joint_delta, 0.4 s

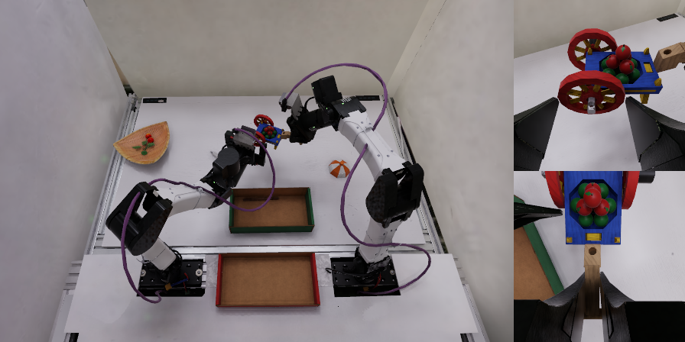R joints 19 105 101 -52 -33 -37, 389 -86 192, 26 67 -70, 92 -38 -2, 14. L joints -41 91 43 46 -18 1, 387 41 177, 92 -39 -3, -39 -92 -3, 81. Camera -181 18 937, 51 1 -86, 0 -100 -1

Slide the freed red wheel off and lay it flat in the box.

R500500500500500500486 L500500511509500500494
